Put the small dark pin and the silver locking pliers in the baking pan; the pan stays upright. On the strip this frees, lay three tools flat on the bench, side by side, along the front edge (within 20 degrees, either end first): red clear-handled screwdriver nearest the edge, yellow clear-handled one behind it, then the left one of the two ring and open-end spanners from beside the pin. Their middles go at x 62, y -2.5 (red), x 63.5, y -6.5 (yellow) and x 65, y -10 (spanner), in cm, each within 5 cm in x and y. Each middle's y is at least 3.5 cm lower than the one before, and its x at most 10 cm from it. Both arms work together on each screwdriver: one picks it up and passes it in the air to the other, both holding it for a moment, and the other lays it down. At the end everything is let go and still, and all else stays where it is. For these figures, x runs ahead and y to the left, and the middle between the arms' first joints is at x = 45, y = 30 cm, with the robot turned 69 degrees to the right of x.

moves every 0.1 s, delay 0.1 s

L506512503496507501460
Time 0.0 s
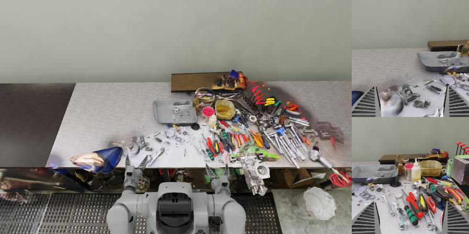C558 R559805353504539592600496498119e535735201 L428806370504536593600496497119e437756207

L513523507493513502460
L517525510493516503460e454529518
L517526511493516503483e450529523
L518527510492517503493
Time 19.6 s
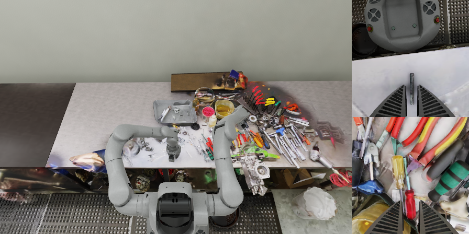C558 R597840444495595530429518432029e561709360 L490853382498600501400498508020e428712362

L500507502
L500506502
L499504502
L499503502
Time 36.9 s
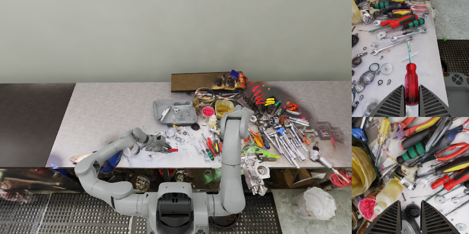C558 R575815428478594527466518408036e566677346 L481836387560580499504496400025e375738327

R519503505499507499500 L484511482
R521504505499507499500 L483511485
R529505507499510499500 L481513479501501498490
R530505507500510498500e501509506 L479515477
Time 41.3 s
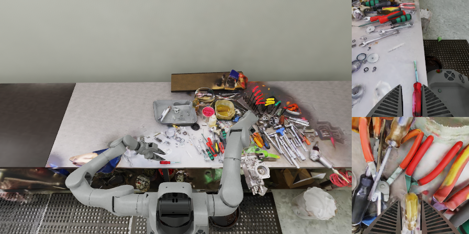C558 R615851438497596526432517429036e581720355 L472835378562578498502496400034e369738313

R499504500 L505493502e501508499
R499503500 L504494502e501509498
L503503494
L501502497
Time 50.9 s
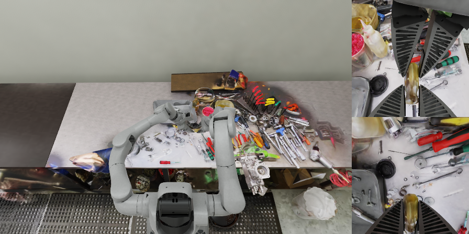C558 R534817419465593513510517402025e553677348 L525816422552586501508496400025e420730361

R500500500500500500512
hold
hold
hold
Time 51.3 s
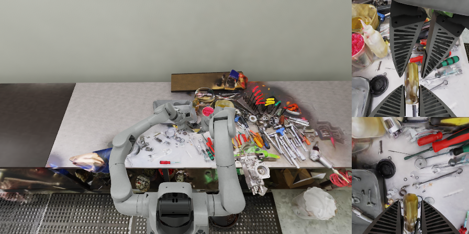C558 R534817419465593513510517402036e553677348 L525817422552586501508496400025e419730361

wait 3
R507493500 L485504499
R515487499 L471509497
R518485498 L469510497
R523488501 L474513488499501499490
R530491504 L477516479500502497490
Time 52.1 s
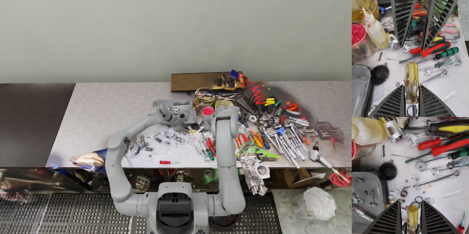C558 R540812419464593513510517402036e556675347 L515820421552586501508497400025e412732358

R533492506 L478518475500502497490
R520497502 L486513483
R520497502 L488512483499500498490
R528496503 L486514478499501497490
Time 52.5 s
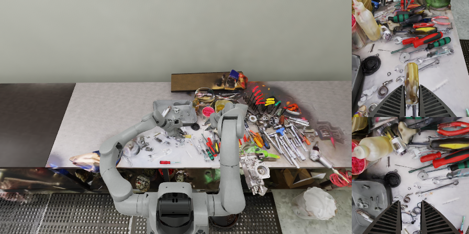C558 R550809421464592513509518402036e562676346 L507825413554584501506497400025e401737353

R534495505 L480519472499502497490
R522498502 L487512482e481513483
R522498502 L487513481499501497490e482514482
R528496503 L485518474499501497490
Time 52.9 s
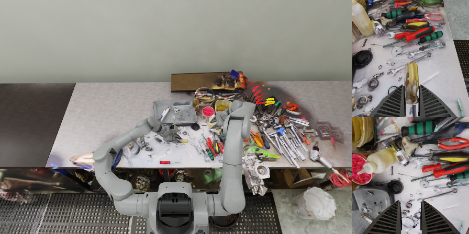C558 R560807423464592513509518402036e569678346 L501830406557582500505497400025e393741346

R534496504 L480521471499501497490
R522498502 L487512481
R515500501 L487513481499501498490
R512499500 L486516477500501497490
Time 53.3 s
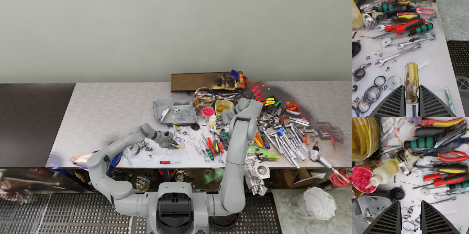C558 R569805425464593513510517402036e575681345 L495837397559580499503496400025e385744338

R513499500 L483519474500501497490
R508500500 L490511484
R504501500 L494512490
R502501499 L496514491500501498490
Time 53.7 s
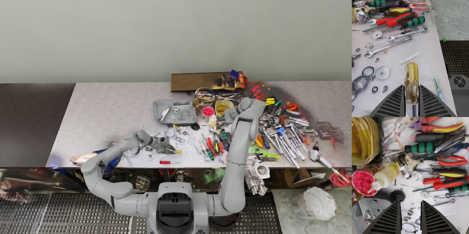C558 R573804425465593513510517402036e577682345 L489843390562579499502496400025e380745332

L495517490
L496514492
L499511495
L500510498
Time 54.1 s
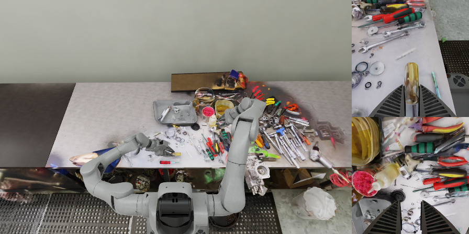C558 R573804425465593513510517402036e577682345 L488847388563578498502496400025e379747330

L501509498e502509499
L502508498e502509498
L502508496
L502506497
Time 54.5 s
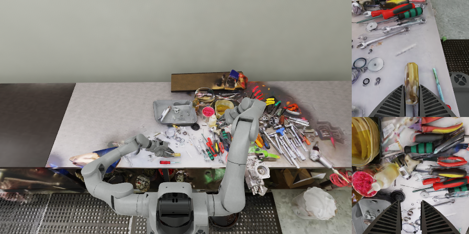C558 R573804425465593513510517402036e577682345 L487851388562578498502496400025e380749329

L502504498
L502505498
L502504498
L502502498
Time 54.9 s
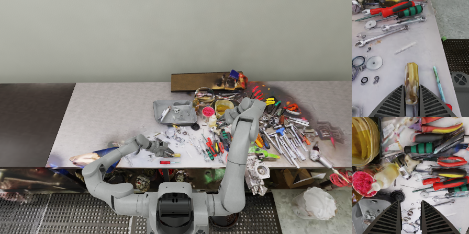C558 R573805425465593513510517402036e577682345 L487852388562578498502496400025e380750329

L502501498
L502501498499500499514
L502501499499500500511
L502500498500500500510
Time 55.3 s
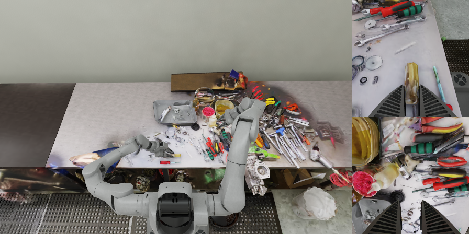C558 R573805425465593513510517402036e577682345 L488853388563578498502496400029e380750330

hold
hold
hold
hold
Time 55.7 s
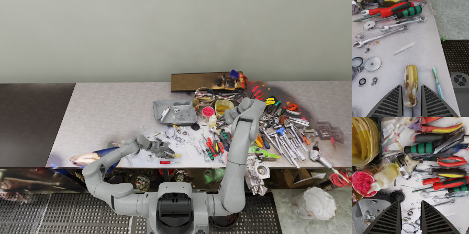C558 R573805425465593513510517402036e577682345 L488853387563578498502496400034e380750330

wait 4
L501481501500501501500
L502461502501502501500
L508468511504508505500
L512487514506512509500
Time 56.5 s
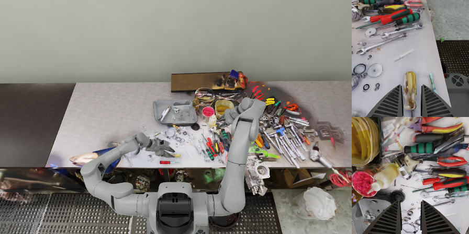C558 R573805425465593513510517402036e577682345 L489845387561579496499496400034e381747331

L520493517507514510500
L521494517507515510500
L522494518508515510500
L522494518508515510500
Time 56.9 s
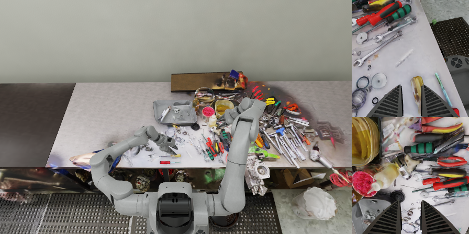C558 R573805425465593513510517402036e577682345 L494844392547588493479503402034e391745343

L522494517507515510500
L522494517507516510500
L523494517508516510500
L523494517508516510500e546471525
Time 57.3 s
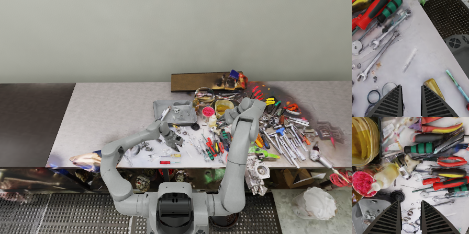C558 R573805425465593513510517402036e577682345 L501844398531595493458507409034e406741354

L522495516507516511500e549468523
L522489522509515510500
L523492518508516510500
L522496515507516511500e554475508
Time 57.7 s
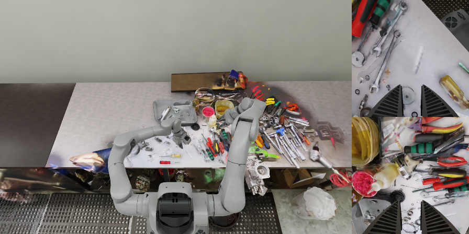C558 R573805425465593513510517402036e577682345 L510844404513599498437507423034e428730362

L522496515508516511500e557474504
L524491518509516510500
L523493517508516510500
L521496514507516511500
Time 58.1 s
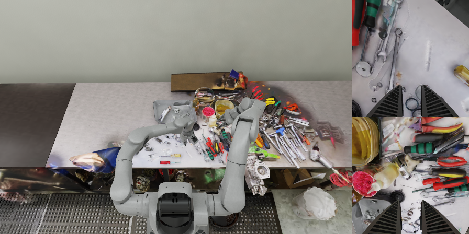C558 R573805425465593513510517402036e577682345 L516844409500600506423504436034e446725362

L520502508504511507500e550492487
L519505502502505503500e538495488
L516501505502503501500
L512504502
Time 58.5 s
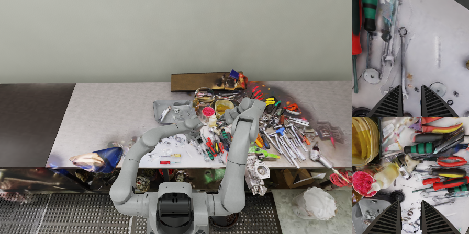C558 R573805425465593513510517402036e577682345 L523845412492599512416500446034e463723358

L508506500
L506505500501502501500
L505504500e515499493
L505503500e516499492
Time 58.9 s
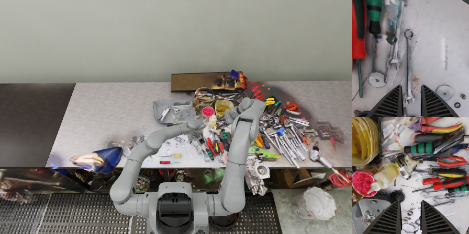C558 R573805425465593513510517402036e577682345 L526848412492599512415500447034e468725356

L507498504
L506500502501502501500
L505502500
L502501499
